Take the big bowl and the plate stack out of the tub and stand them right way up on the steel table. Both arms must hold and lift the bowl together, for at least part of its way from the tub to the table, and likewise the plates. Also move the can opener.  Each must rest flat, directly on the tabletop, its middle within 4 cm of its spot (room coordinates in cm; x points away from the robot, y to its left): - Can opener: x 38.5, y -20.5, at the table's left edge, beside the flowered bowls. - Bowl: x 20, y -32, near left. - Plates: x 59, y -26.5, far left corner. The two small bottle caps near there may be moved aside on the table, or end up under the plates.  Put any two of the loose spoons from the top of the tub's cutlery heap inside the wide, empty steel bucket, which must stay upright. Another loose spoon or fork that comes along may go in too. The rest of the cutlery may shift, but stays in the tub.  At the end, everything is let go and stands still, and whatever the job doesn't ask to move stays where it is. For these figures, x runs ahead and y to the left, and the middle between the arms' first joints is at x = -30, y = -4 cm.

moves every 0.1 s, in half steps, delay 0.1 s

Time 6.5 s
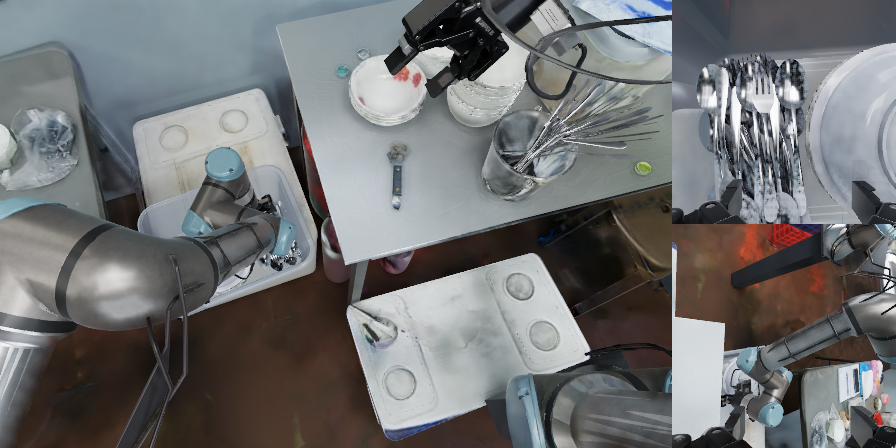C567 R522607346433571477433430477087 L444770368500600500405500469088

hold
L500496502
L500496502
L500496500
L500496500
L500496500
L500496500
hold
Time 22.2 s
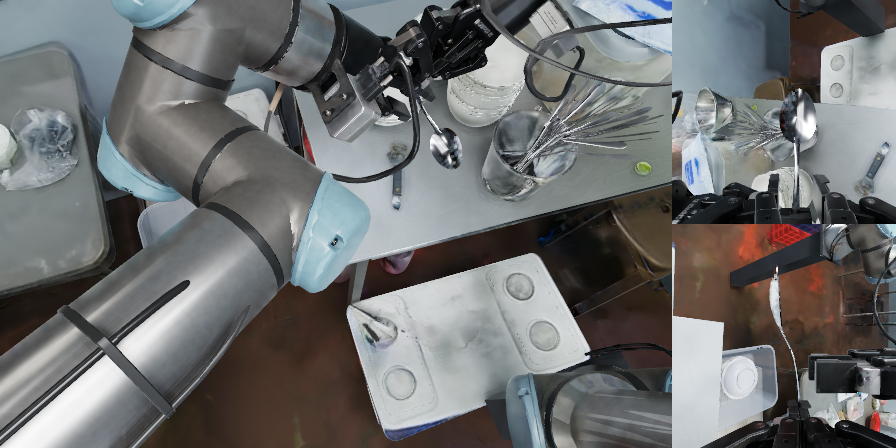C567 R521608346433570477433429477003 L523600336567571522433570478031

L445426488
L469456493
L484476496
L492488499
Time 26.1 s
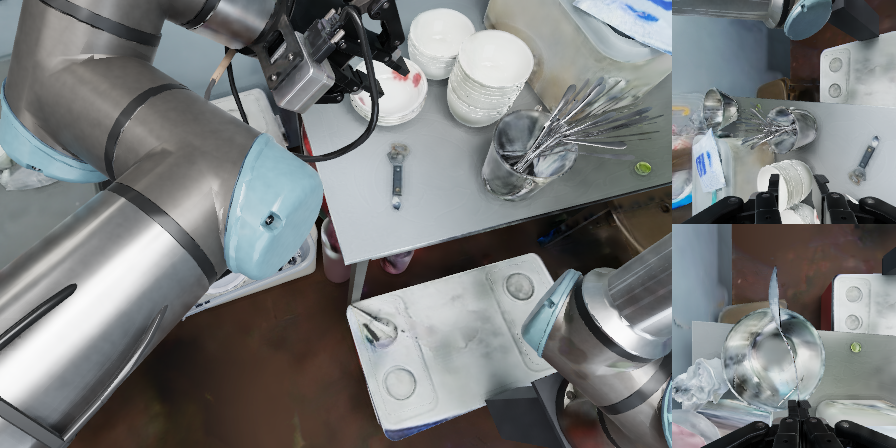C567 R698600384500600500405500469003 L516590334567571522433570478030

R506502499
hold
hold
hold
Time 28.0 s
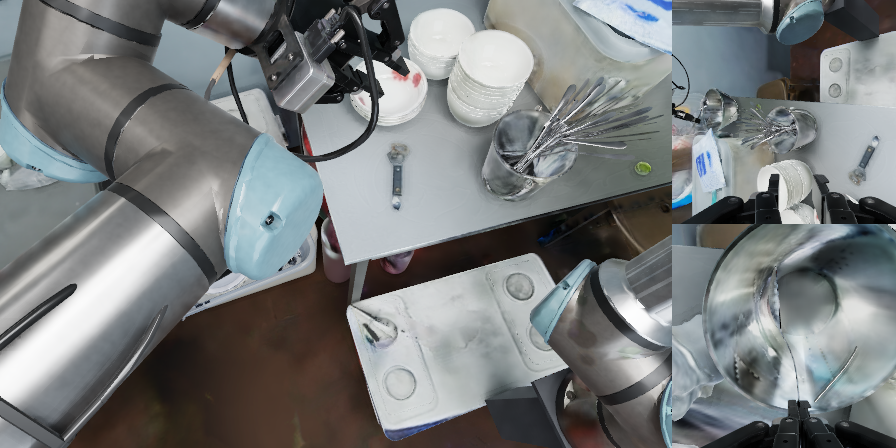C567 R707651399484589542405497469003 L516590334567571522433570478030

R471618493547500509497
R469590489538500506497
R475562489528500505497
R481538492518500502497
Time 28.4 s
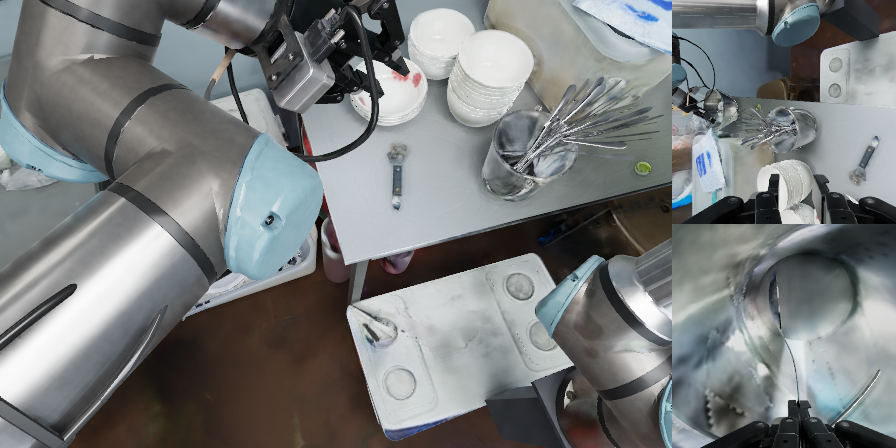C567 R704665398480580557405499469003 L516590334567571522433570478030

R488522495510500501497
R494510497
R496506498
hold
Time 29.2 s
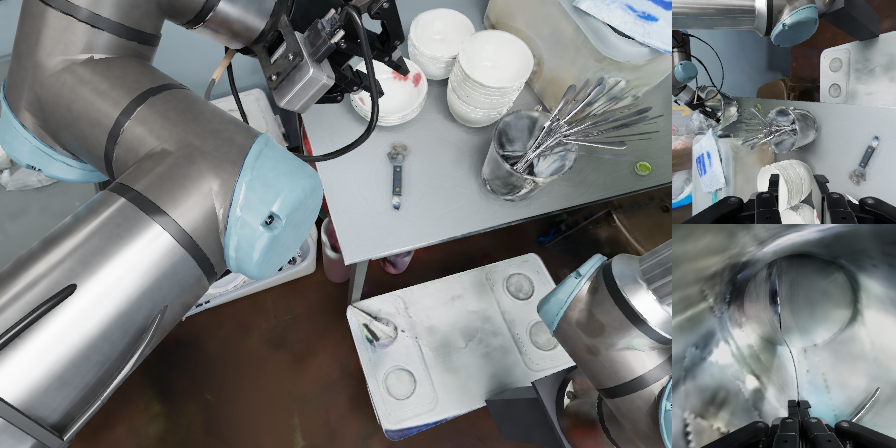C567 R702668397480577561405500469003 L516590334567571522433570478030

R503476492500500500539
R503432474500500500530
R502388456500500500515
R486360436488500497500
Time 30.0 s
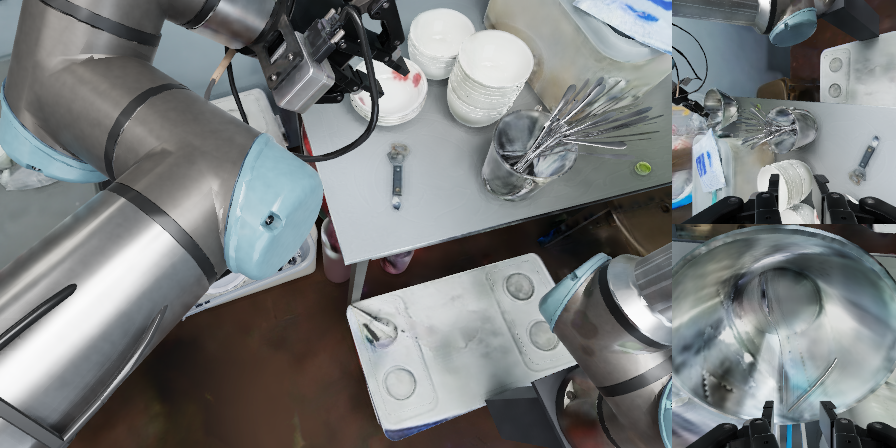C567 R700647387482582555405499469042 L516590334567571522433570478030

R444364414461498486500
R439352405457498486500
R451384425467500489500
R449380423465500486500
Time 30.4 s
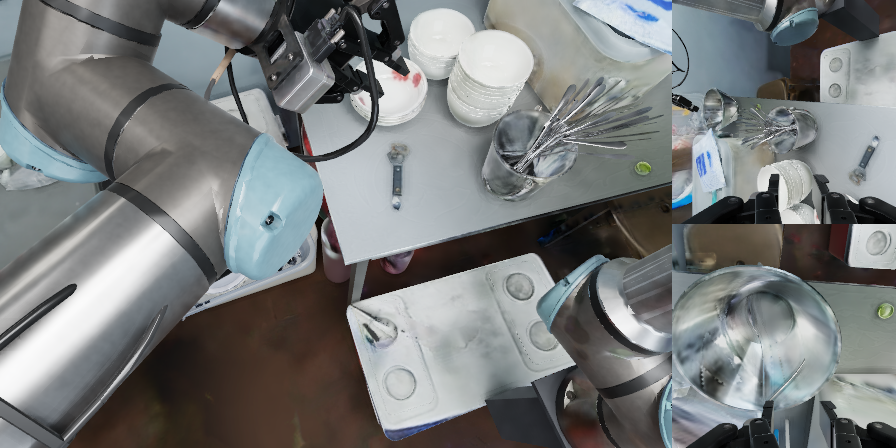C567 R694632377486590541405499468042 L516590334567571522433570478030

R448376420463500486500
R442362412459500486500
R453388429467500489500
R449380425467500489500
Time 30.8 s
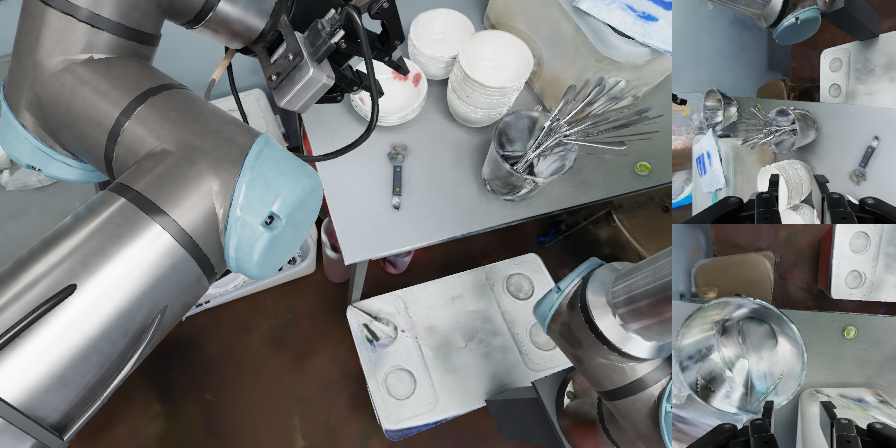C567 R688618368491596527405499468042 L516590334567571522433570478030

R463412446477500492500
R474438461483500492500
R484460476490500495500
R491478489494500497500
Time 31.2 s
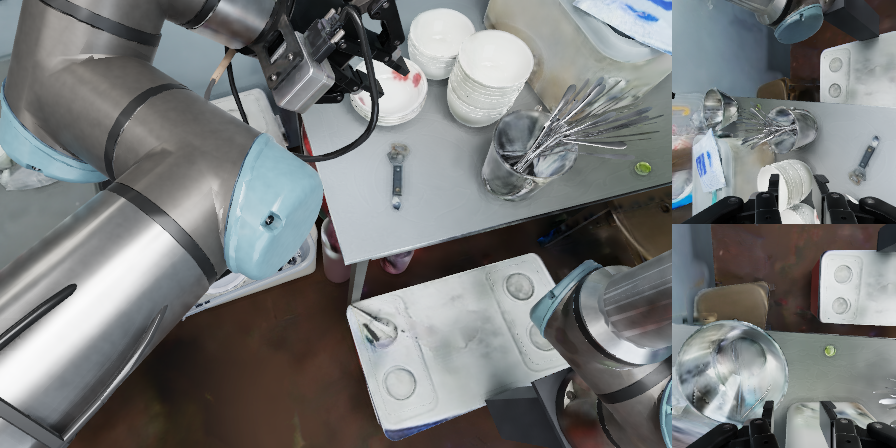C567 R684609361494598517405499469042 L516590334567571522433570478030

R494486495
R496490498
R498494500
R498496500
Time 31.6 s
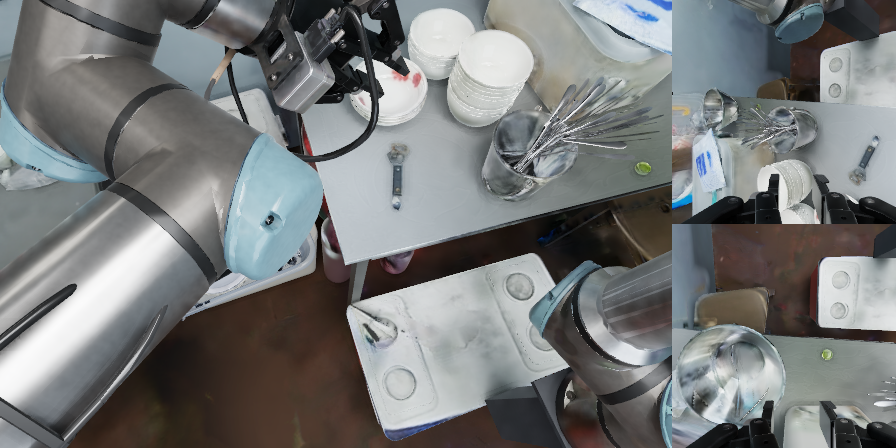C567 R683607361494599516405499469042 L516590334567571522433570478030

hold
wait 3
L487508513502498504500
L447530545501494514500
L385564589501490528500
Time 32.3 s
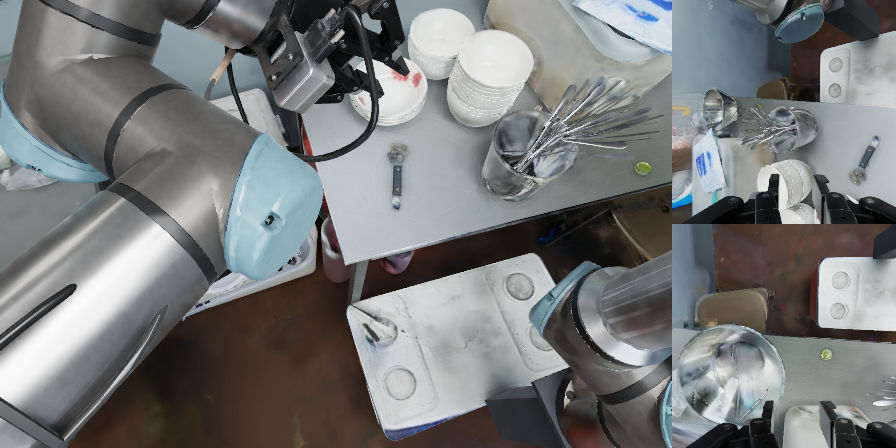C567 R683607361494599516405500469042 L515590335566571523432570478030

L306604633499486546500
L328592615498488542500
L264616629495488554500
L316588592494492542500
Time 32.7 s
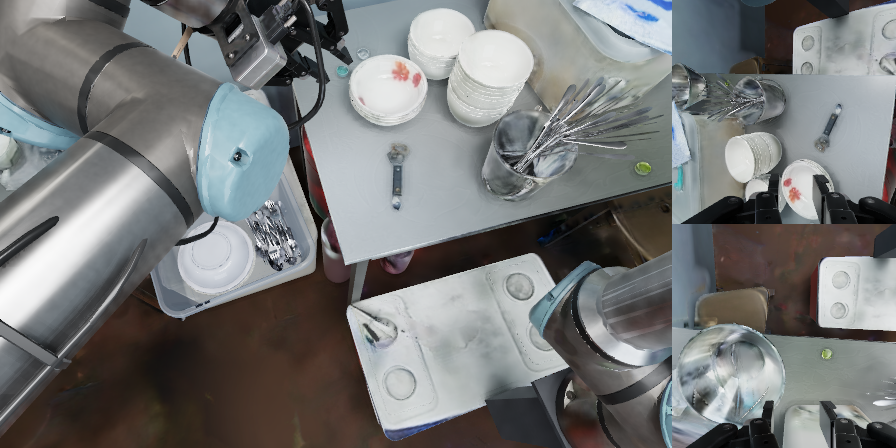C567 R683607361494598516405500469042 L495601349552581526423558474030

L249610599489494553500
L302586573490496541500
L234606572483496553500
L292582550484498539500
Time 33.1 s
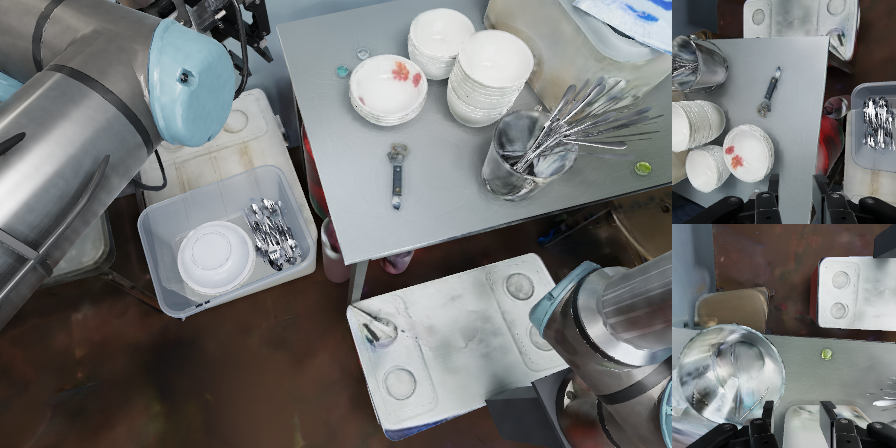C567 R683607361494598516405500469042 L472611359537590524415543470030

L231596541477500548500
L290574527480500536500
L243582515474504542500
L307562505479502530500
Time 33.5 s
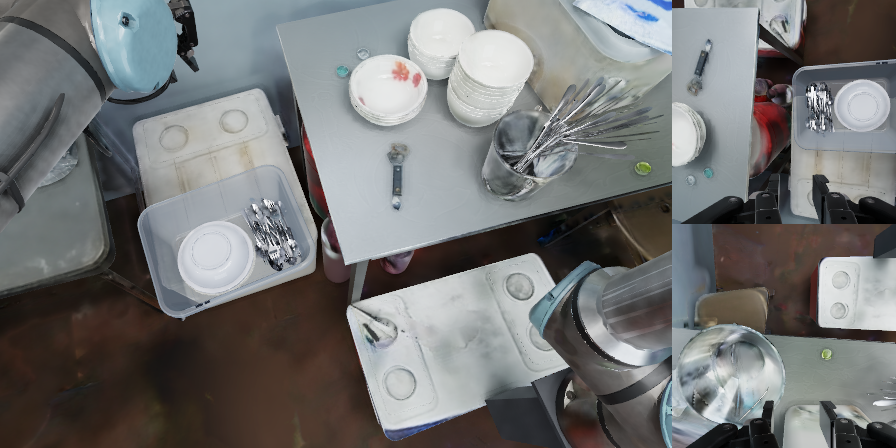C567 R683607361494598516405500469042 L441622365518597516408522467030

L278566494473504533500
L283562482471506531500
L311552481473506525500
L361538482480504518500
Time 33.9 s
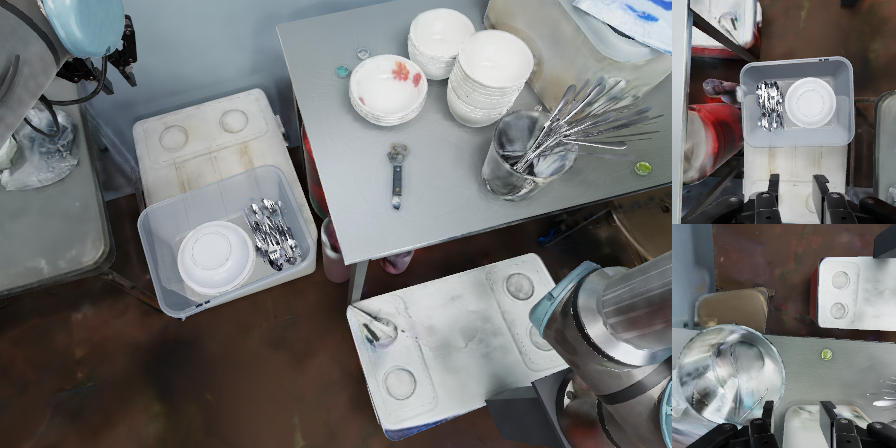C567 R683607361494599516405500469042 L415630364505600505406506467030

L415524487487502511500
L455514491493502505500
L476508496
L488506499
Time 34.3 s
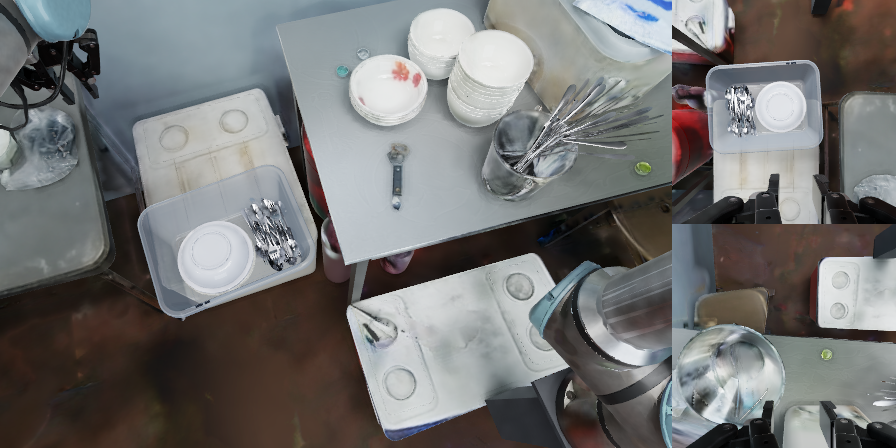C567 R683607361494599516405500469042 L405632363501600501405501468030

L494504499
L496504500
hold
hold
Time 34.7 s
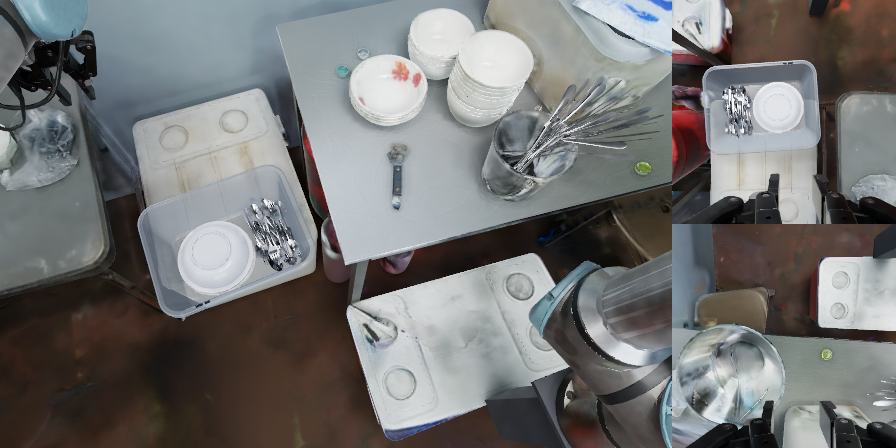C567 R683607361494599516405500469042 L404632363500600500405500469030

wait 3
R493500505
R470504517
R434506538498500502500
R390512559496498502500
R340516576494498503500
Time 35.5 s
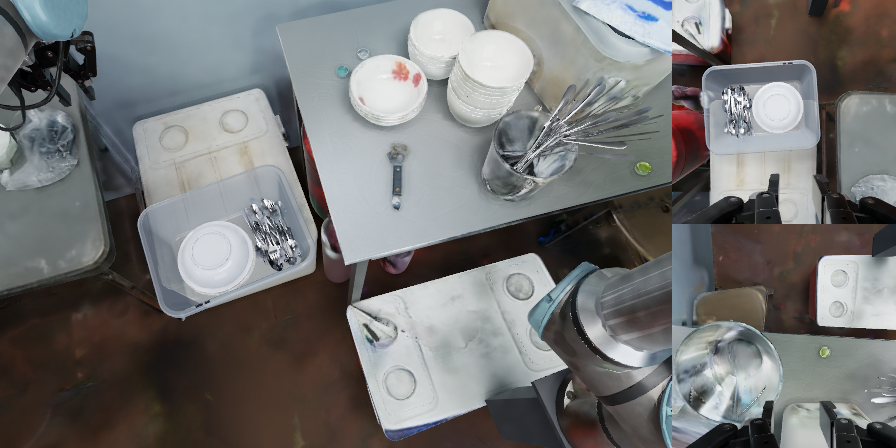C567 R678607364494599516405499469042 L404633363500600500405500468030

R290520588490498503500
R246524589488500503500
R290520567490500503500
R261522559490500501500
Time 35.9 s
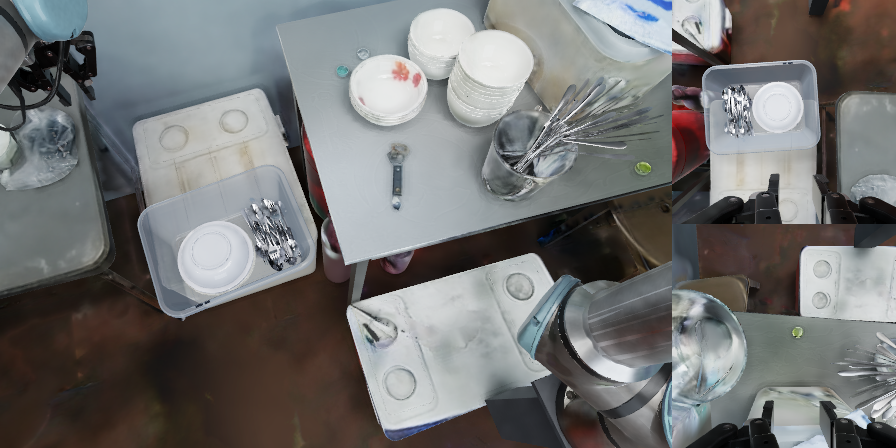C567 R653610374492599511405496468042 L404633363500600500405500468030

R232524546490500501500
R282520532492500499500
R245524519490500499500
R219526498490500497500
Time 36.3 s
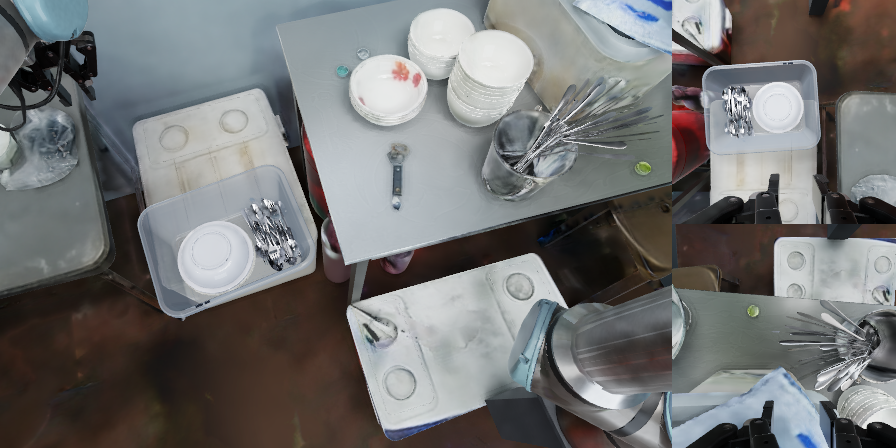C567 R625612380492599508405495468042 L404633363500600500405500469030

R270520493492500497500
R241524472492500495500
R224524448492500495500
R280520452494500495500
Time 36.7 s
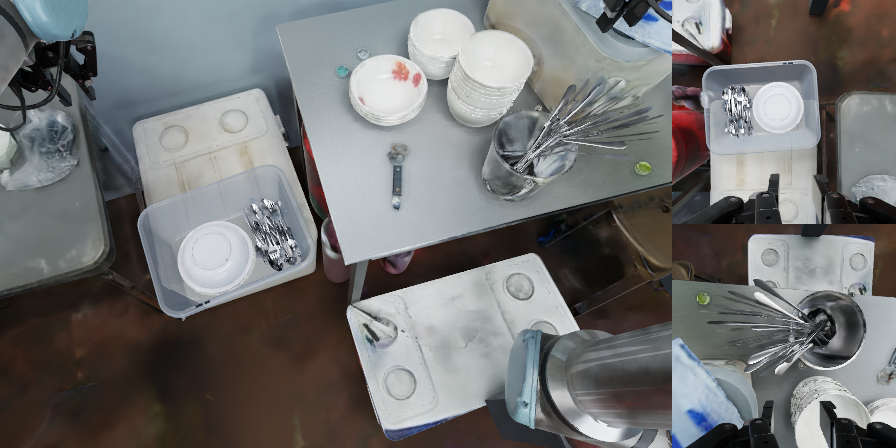C567 R594615379493600504405495469042 L404633363500600500405500469030

R262522430494500495500
R258522409495498493500
R309518425496498496500
R302518406497498494500
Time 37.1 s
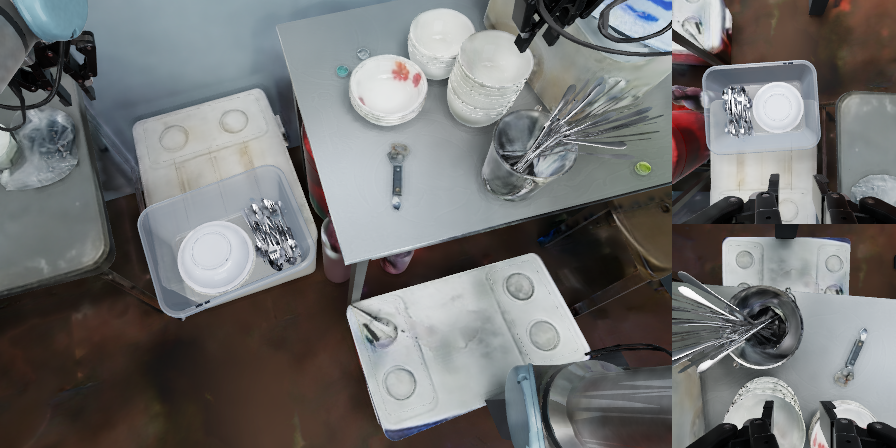C567 R565618371495600501405496468042 L404633363500600500405500469030

R310520395497500494500
R313520383499500494500
R327518382499500494500
R356516393499500494500
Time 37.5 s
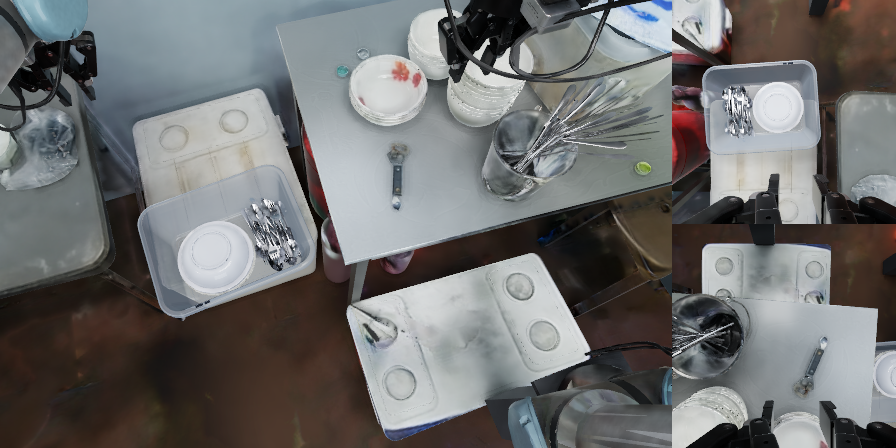C567 R543620358498600500405498468042 L404633363500600500405500469030

R396512417
R433508445
R463504466
R482502482
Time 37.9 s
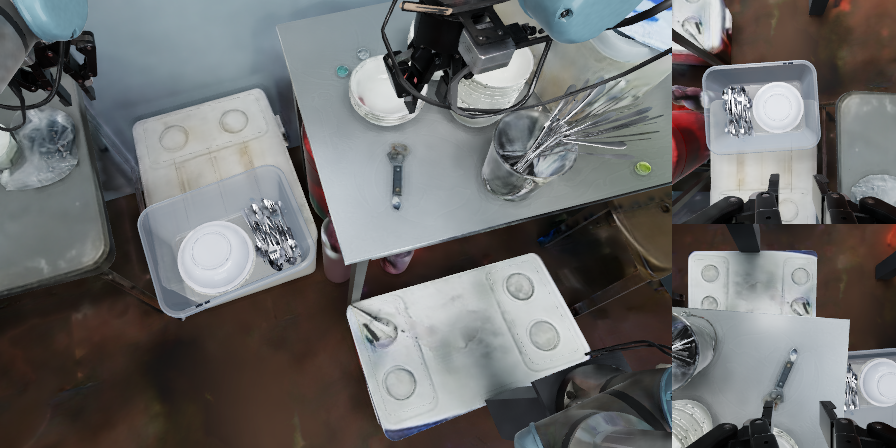C567 R531621349500600500405500468042 L404633363500600500405500469030

R491502491
R497502494
R498502496
hold
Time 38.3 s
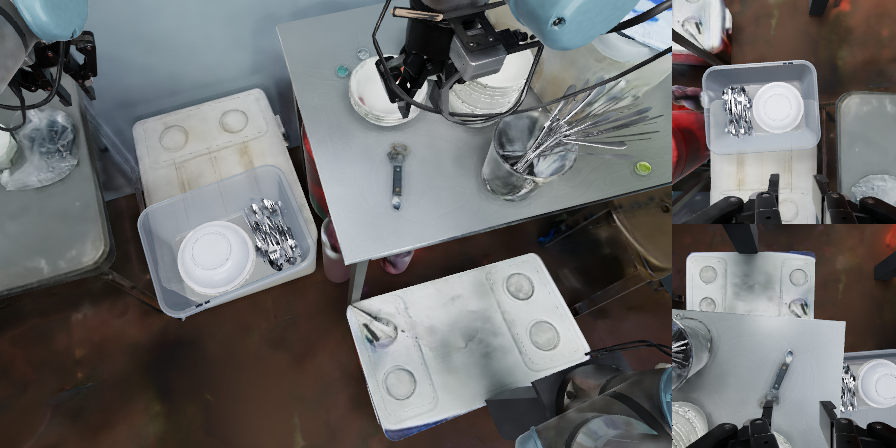C567 R530621348500600500405500468042 L404633363500600500405500469030

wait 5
R499514508502502500500
R495552526502510500500
R493610548502520500500
R493674568500532500500
R496732576500544500500
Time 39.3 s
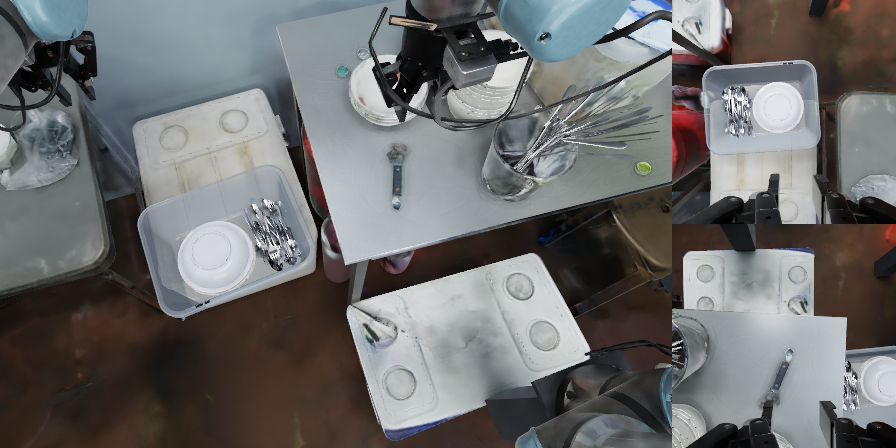C567 R529629351500600500404500473042 L404633363500600500405500469030

R500694560500536500500
R507718551500542500500
R515726536500544500500
R520736524500546500500
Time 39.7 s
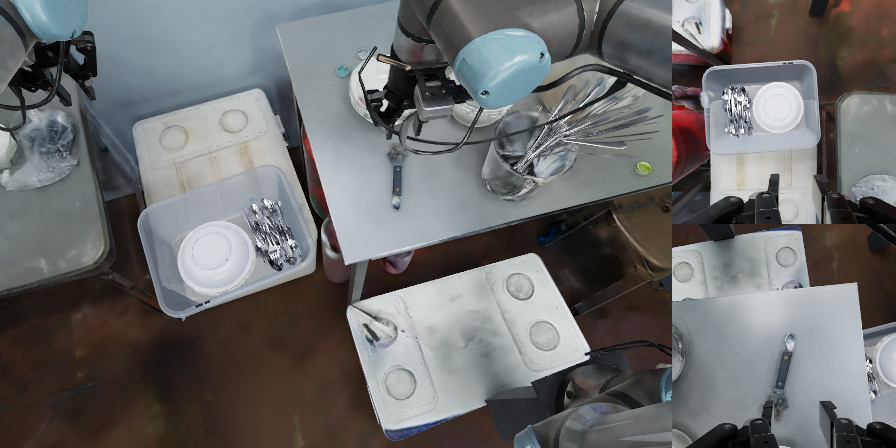C567 R529655359500600500401500490042 L404633363500600500405500469030

R523720510500542500500
R522676502500534500500
R516618498500524500500
R510570497500514500500
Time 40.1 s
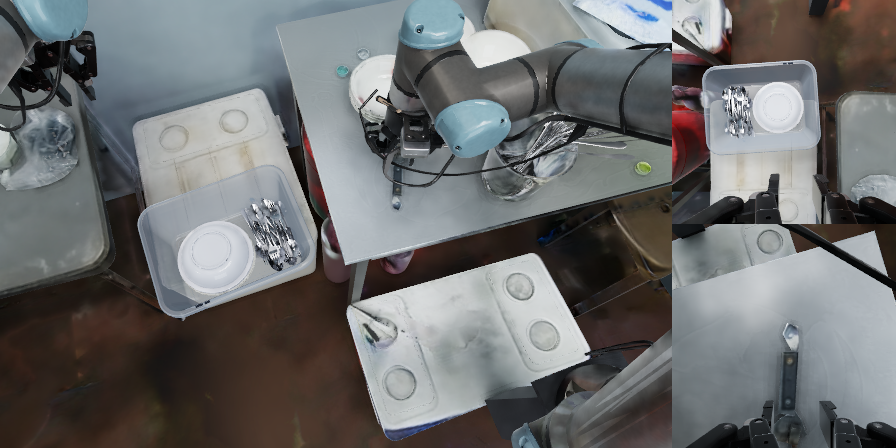C567 R531680360500600500400500506042 L404633363500600500405500469030

R506538499500508500500
R504520500
R502510500
R502506500
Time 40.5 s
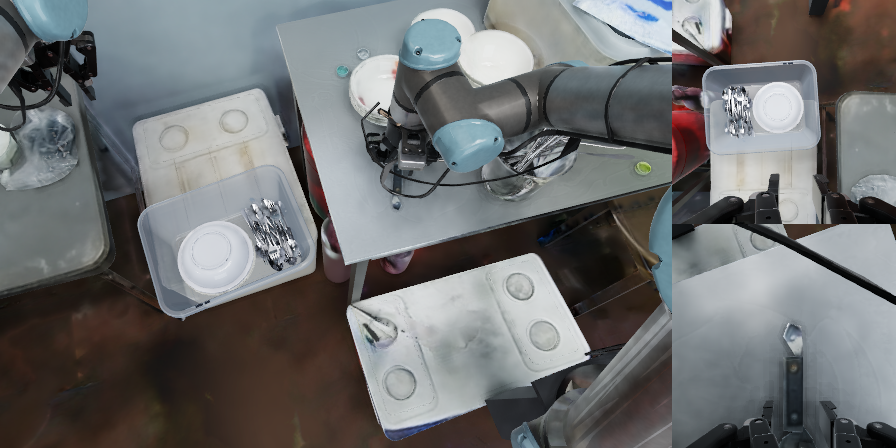C567 R532684360500600500400500509042 L404633363500600500405500469030

hold
hold
hold
hold
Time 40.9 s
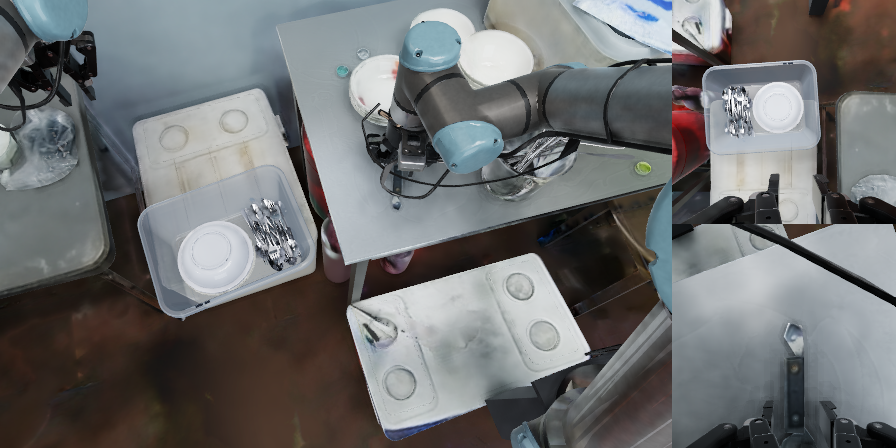C567 R532685360500600500400500510042 L404633363500600500405500469030

hold
R500500500500500500510
R500502500500500500510
R500504500500500500510
R500506500500500500510
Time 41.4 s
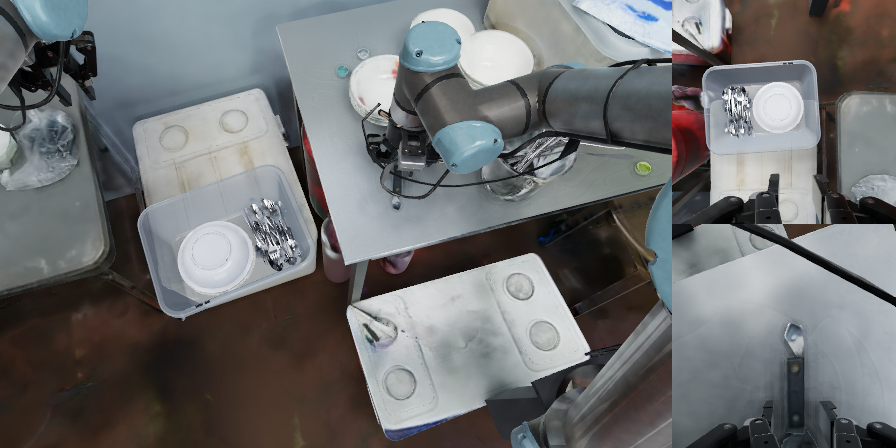C567 R532685360500600500400500510048 L404633363500600500405500469030

R500508500
R502508500
R502510500
R502510500
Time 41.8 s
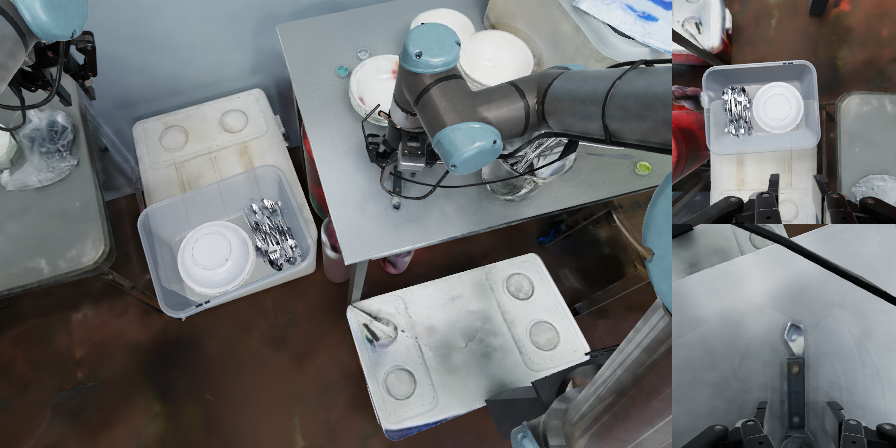C567 R532686360500600500400500510052 L404633363500600500405500469030

R502508500
R500506500
R500506500
R500508500
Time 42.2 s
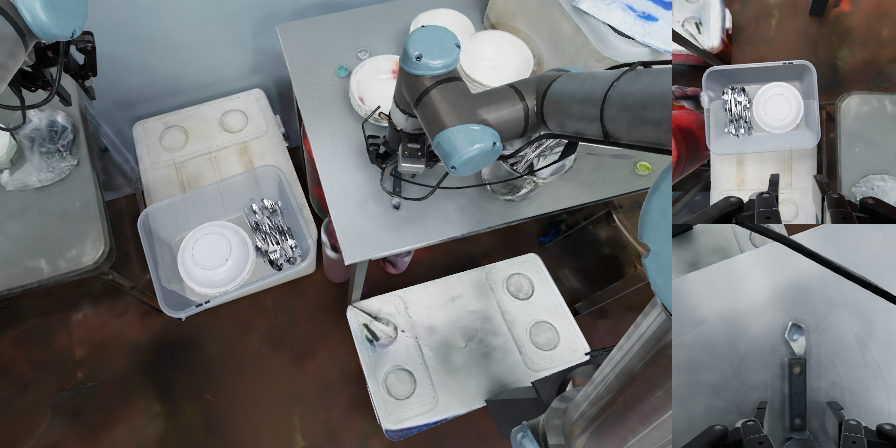C567 R532687360500600500400500510052 L404633363500600500405500469030

R500508500
R500508500
R500508500
R500508500
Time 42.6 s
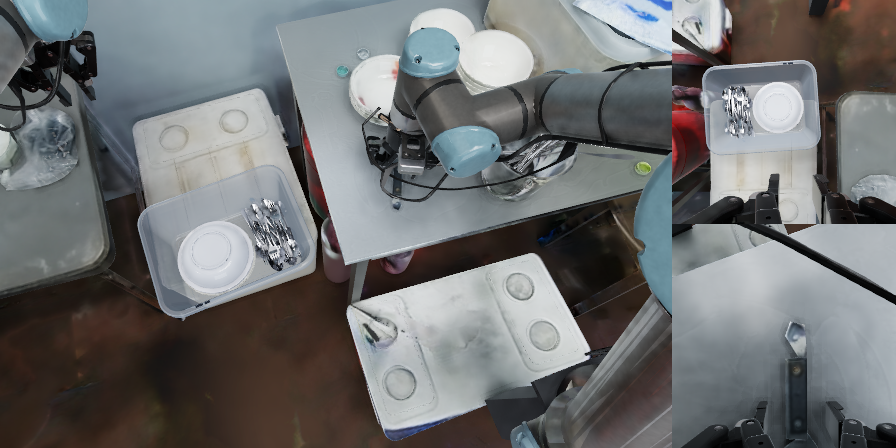C567 R532688360500600500400500510052 L404633363500600500405500469030

R500508500
R500508500
R500508500
R500508500
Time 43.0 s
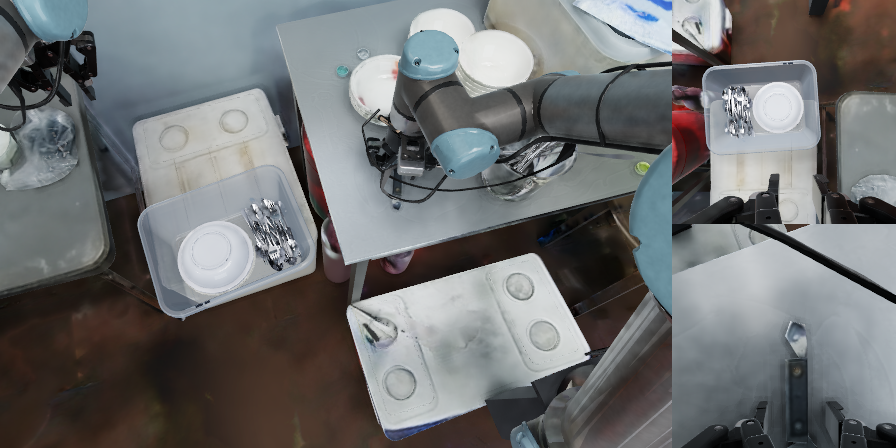C567 R532689360500600500400500510052 L404633363500600500405500469030

R500508500
R500508500
R500508500
R500500500
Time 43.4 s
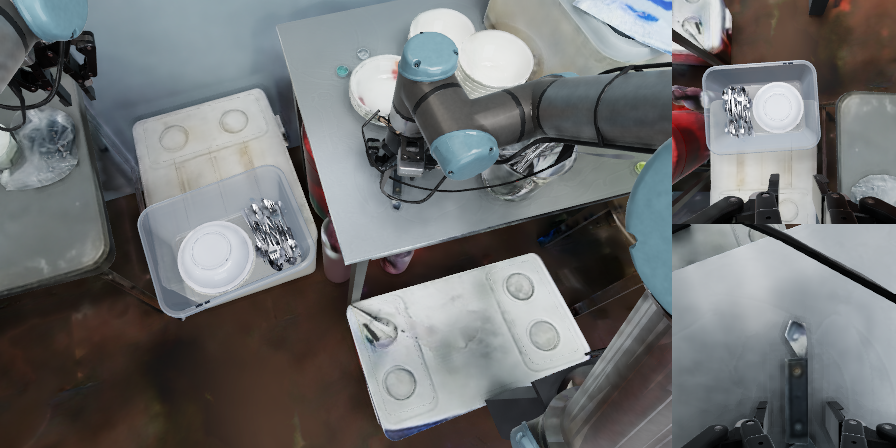C567 R532689361500600501400500510052 L404633363500600500405500469030

hold
R500498500
R500496500
R500494500
R500494500
R500494502
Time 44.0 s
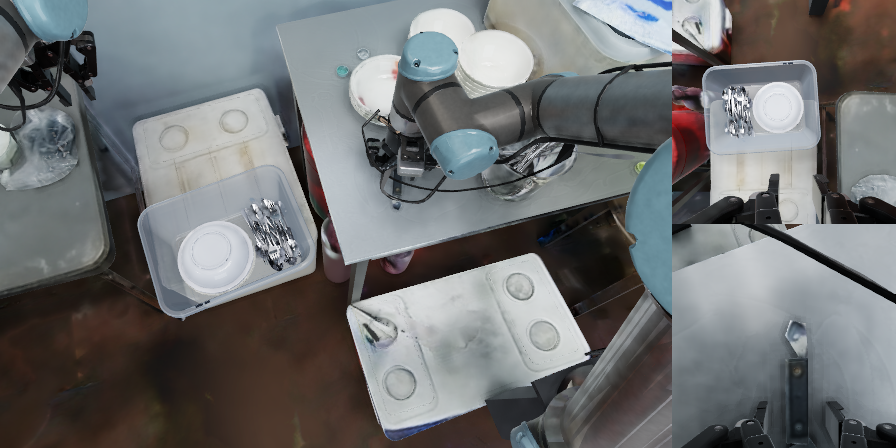C567 R532689360500600500400500510052 L404633363500600500405500469030

R500492502502500500460
R500488502502500500460
R498488502502500500460
R498490502
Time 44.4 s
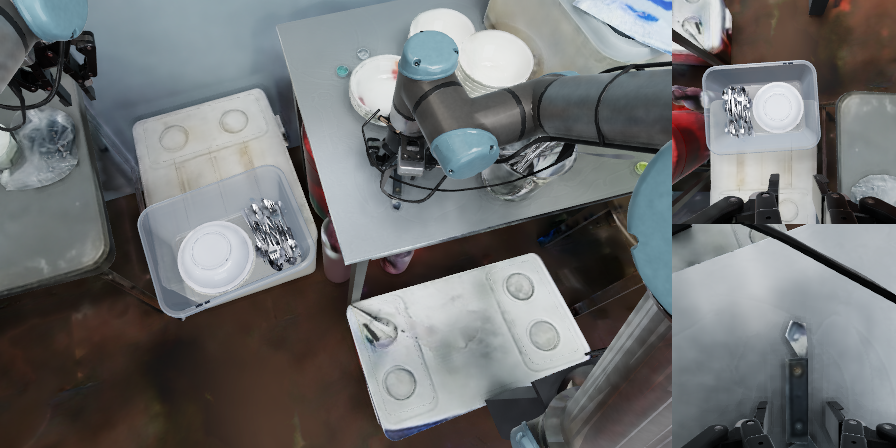C567 R532688361500600501400500510042 L404633363500600500405500469030

R498494500500500500460
R498496500500500500463
R498492500500500500463
R498488500500500500463
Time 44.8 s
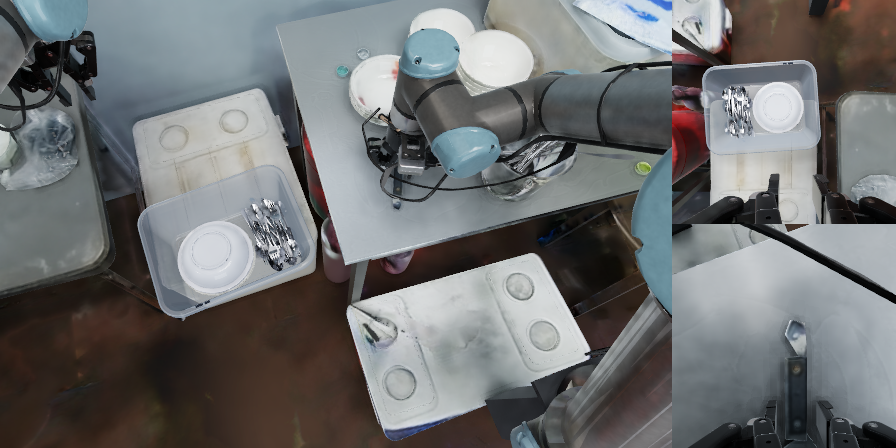C567 R532688361500600501401500510037 L404633363500600500405500469030

R498468500
R500450500
R500408500
R500374500
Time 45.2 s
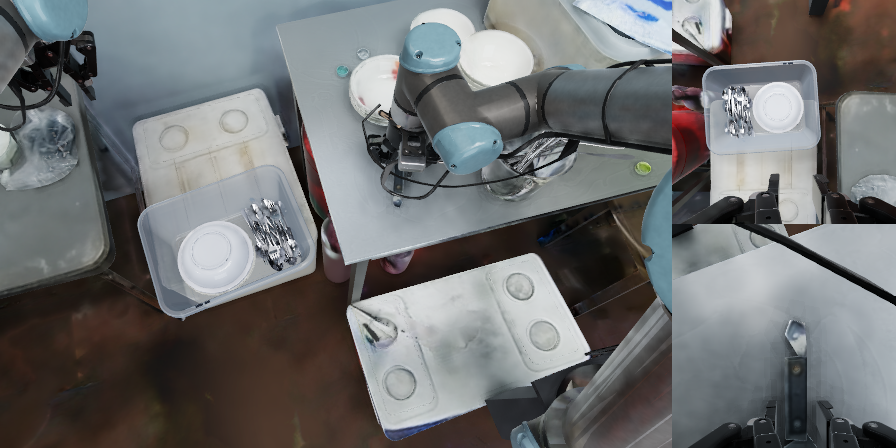C567 R532683361500600501401500510037 L404633363500600500405500469030

R486358495500486496490
R473352489501474492490
R461354484501462488490
R454356481501454486490
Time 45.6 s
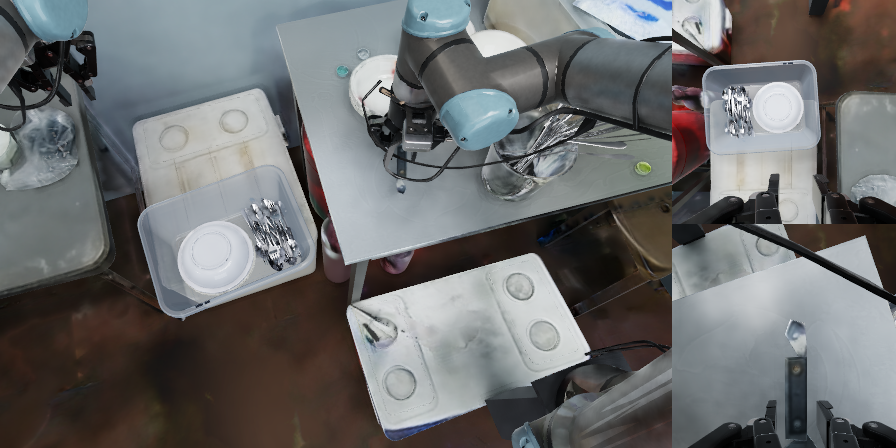C567 R530667360502600501400502504037 L404633363500600500405500469030

R450358481502450484490
R448360481502446484490
R459394484501458488490
R471428489501472492490
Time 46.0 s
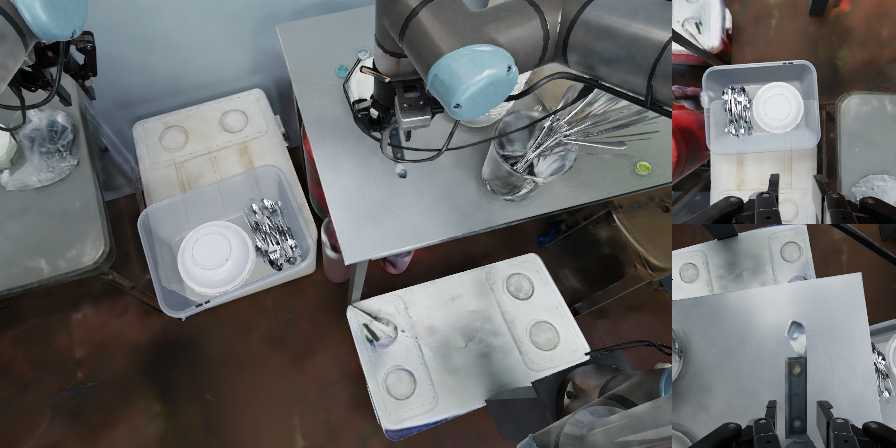C567 R525650358508600502402508483037 L404633363500600500405500469030

R483458492500484496490
R490480495500492498490
R496490498
R498496500
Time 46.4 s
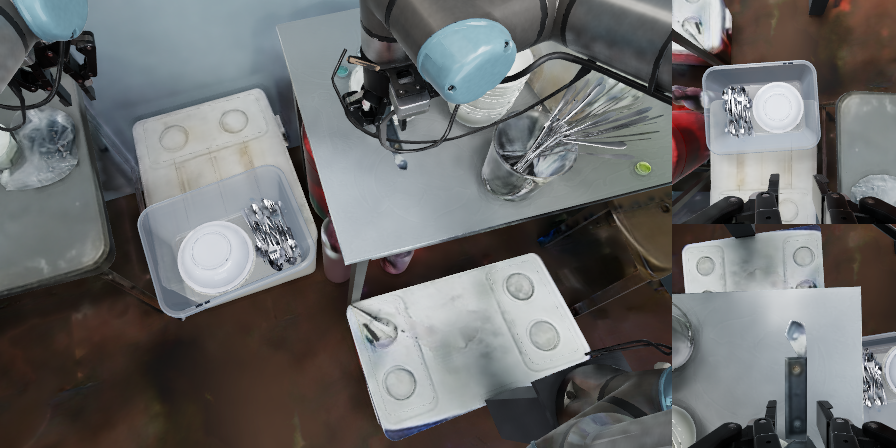C567 R523645357510599503403510477037 L404633363500600500405500469030

hold
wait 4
R493508513
R471530545500498498490
R440562593500494498490
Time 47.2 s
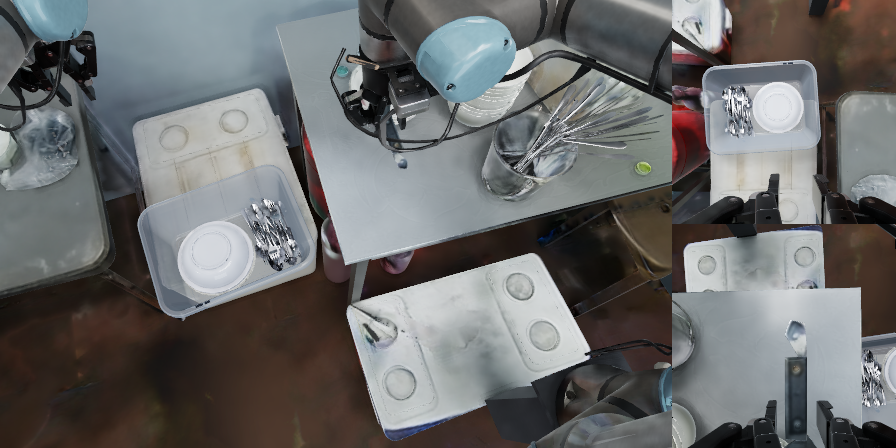C567 R522645358510599503403510476037 L404633363500600500405500469030

R408606640500490496490
R380652673500486496490
R399632643500488496490
R393662646500488496490
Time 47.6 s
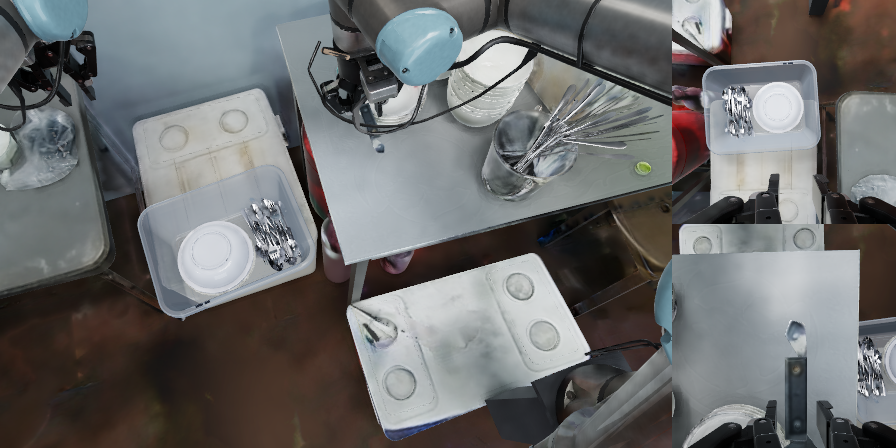C567 R511657375511599504405512472037 L404633363500600500405500469030

R396678636500488496490
R401686627500488496490
R418662600500490496490
R443618567498492498490
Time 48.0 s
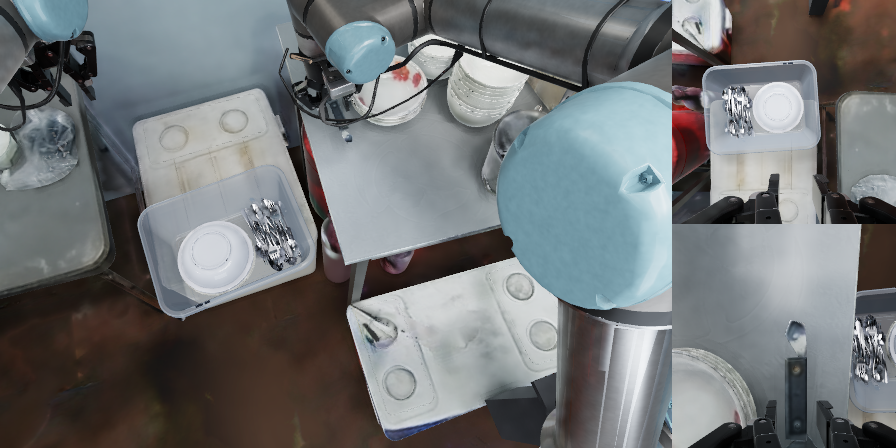C567 R499677391512599505406513467037 L404633363500600500405500469030

R466574539
R482542518
R491522509
R496512504
